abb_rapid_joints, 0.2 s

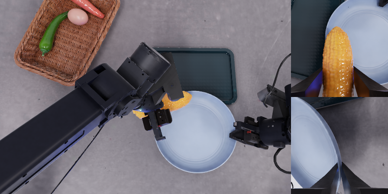R joints -1 82 45 -49 -34 8, 232 -208 64, 5 56 -83, -12 -82 -56, 5. L joints -45 108 87 -46 13 29, 297 -33 121, 11 -44 -89, -97 -25 1, 43. Camera 135 8 752, 27 0 -96, 0 -100 1
T_ROB_R: MoveAbsJ [-1.2,82.2,45.4,-48.6,-34.5,8.0], vmax, fine, tool0;
T_ROB_R: g_MoveTo 4.8;
T_ROB_L: MoveAbsJ [-45.1,107.6,87.3,-45.7,13.2,29.1], vmax, fine, tool0;
T_ROB_L: g_MoveTo 42.5;

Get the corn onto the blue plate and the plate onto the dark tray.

T_ROB_R: g_MoveTo 0.0;
T_ROB_L: MoveAbsJ [-49.6,110.7,89.9,-45.4,13.5,30.0], vmax, fine, tool0;
T_ROB_L: g_MoveTo 26.3;
